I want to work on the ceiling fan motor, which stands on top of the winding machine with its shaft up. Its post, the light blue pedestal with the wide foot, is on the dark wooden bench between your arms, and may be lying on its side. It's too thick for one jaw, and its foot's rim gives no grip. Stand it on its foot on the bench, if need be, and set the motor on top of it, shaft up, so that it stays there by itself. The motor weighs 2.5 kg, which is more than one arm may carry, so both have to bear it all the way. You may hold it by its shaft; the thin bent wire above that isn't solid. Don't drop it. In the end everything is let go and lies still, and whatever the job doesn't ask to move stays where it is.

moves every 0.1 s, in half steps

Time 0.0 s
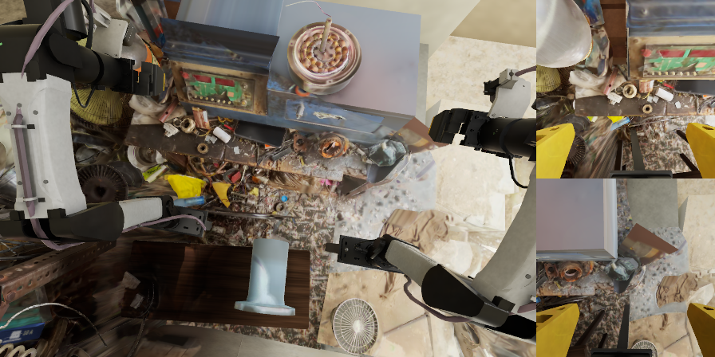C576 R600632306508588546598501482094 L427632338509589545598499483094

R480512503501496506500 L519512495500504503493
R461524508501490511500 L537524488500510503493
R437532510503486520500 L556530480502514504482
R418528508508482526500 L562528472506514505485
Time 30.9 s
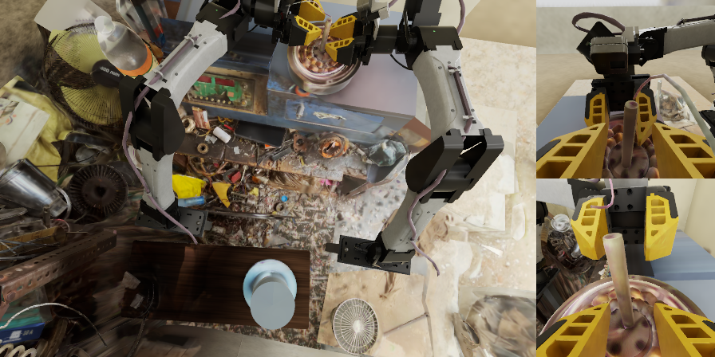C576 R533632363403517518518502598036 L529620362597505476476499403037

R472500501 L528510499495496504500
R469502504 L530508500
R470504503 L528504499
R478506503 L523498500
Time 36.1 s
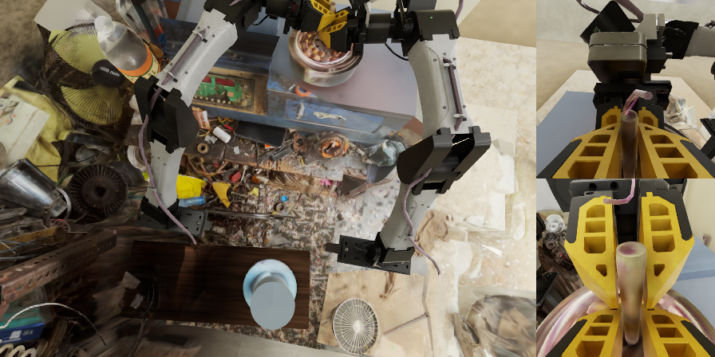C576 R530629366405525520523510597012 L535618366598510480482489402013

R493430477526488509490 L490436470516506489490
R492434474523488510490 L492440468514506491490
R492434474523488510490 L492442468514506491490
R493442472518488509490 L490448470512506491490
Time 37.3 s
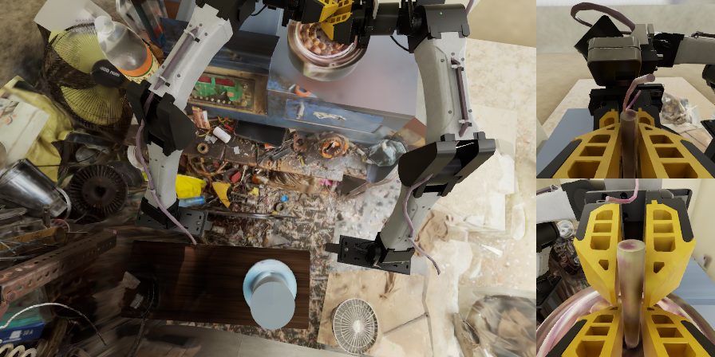C576 R528619363403517516517501599012 L534608362597506479479499402013

R502516507 L503520510
R502516507 L503518510
R502516501 L502516501
R500516493 L499514494
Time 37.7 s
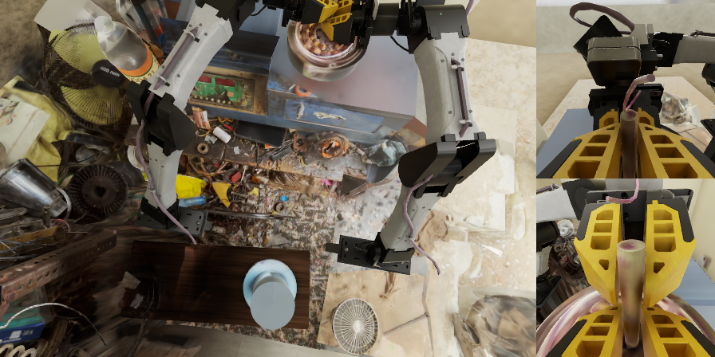C576 R528619363403517516516500599012 L534608362597507478478500402013

R497516478 L496514479
R493514467 L492512468493496502490
R486506449 L488506450496494502490
R483498437 L483498439496494502490
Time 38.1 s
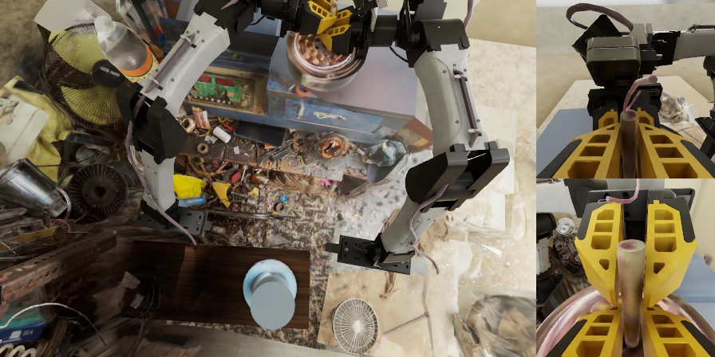C576 R527620356403517517517499599012 L532609355597506476476500403013

R480496424 L480496427493494502490
R480498421 L480498424493494502490
R483506449494502498490 L485506453492492504490
R484514455491504498490 L486512459491490506490
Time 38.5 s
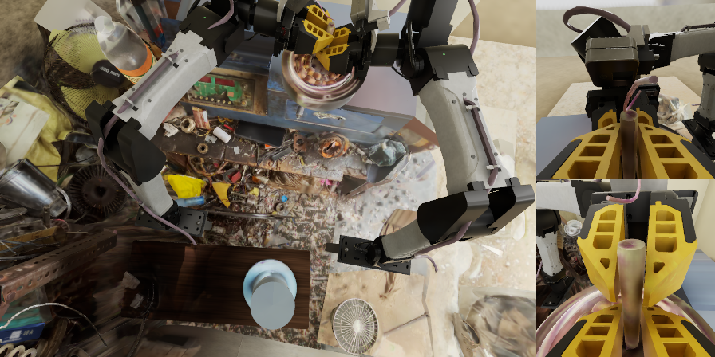C576 R524615341403516516516497599012 L529604340596505474473502404013

R482524454492506497490 L486522456491490506490
R485534461490508497490 L488530463490488507490
R483528457491508496490 L486526459490488507490
R480526454491510496490 L484524455491486506490
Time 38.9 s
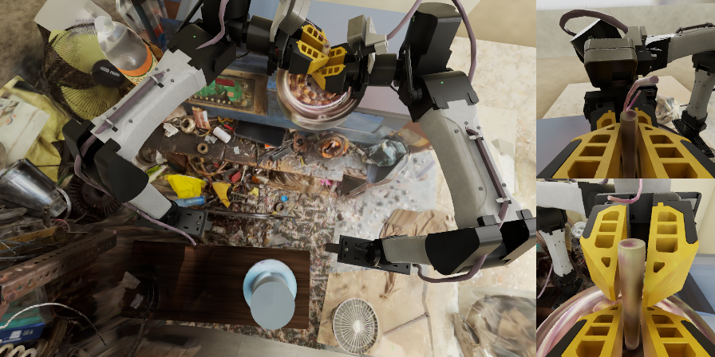C576 R521614329402515515514497599012 L526603328596506472472502404013

R479528449492512494490 L482526451491486506490
R477528447489512494490 L481526450491486506490
R476530452489512494490 L481526453490486507490
R476532456489514494490 L483528457490486507490
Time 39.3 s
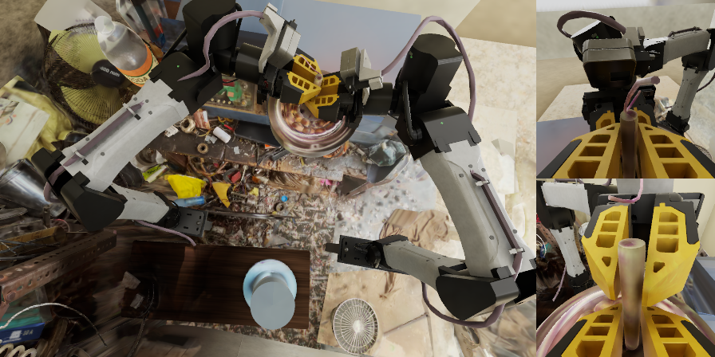C576 R516613313402515514514496599012 L522602312595505470469503405013

R484536485489514494490 L491532486490484507490
R484538488488516493490 L491534488490482507490
R481542485488518493490 L491536483488480509490
R478544476489520491490 L488538473488480509490
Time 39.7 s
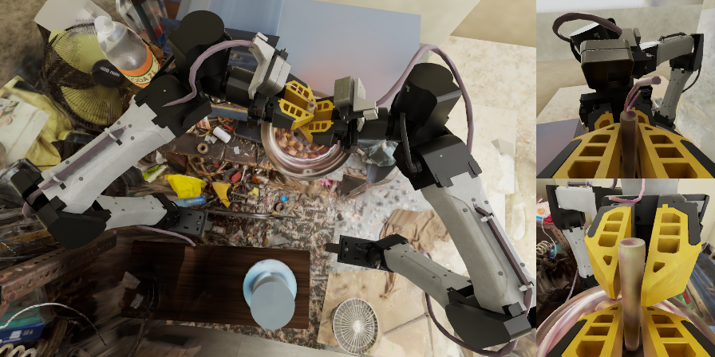C576 R513612303402514512512496599012 L519601301594505467467504406013

R484540495489520491490 L494534495488478509490
R482538497489522491490 L494530495490478507490
R481540495489524491490 L493534490490478510490
R477542485489526491490 L489536479490478510490
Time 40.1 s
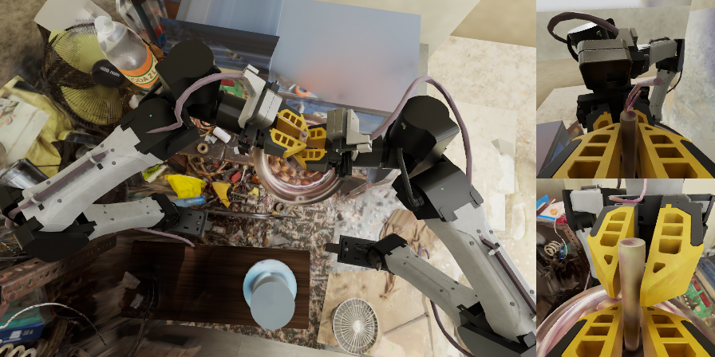C576 R509612288402514510510497599012 L515601287593505464464503407013

R482538507490526490490 L494532501491476508490
R483536509492530491490 L496528502492476507490
R480536503493530490490 L495528496492474507490
R482536504493532490490 L496528495492474507490
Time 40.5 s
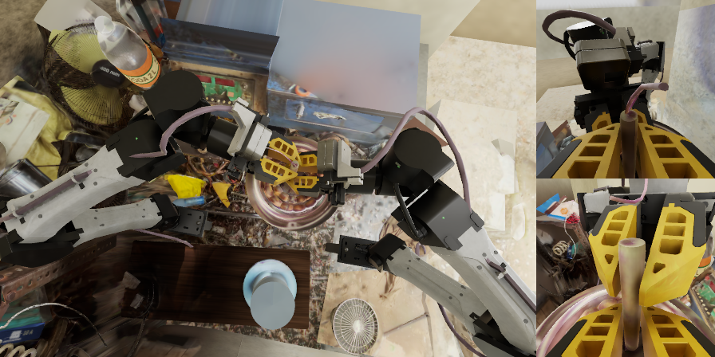C576 R506613277402515509509497600012 L511602276592506462461503408013

R480534500493532490490 L494526491492474507490
R479534494494536491490 L494526485492474507490
R485532513494536491490 L501524506492472507490
R486532515494536491490 L502522507492472507490
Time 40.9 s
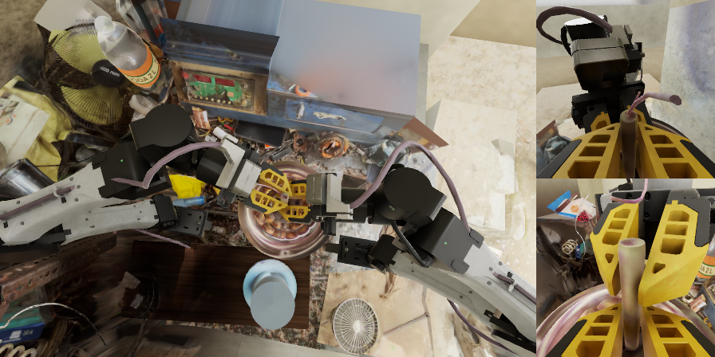C576 R502615266402516508508498600012 L507604265591507459459502409013

R484528511496538492490 L502520504494472505490
R482528501499540492490 L499518492493472502490
R481528498497540490490 L499518489493472502490
R483526499499540492490 L501518488492470504490
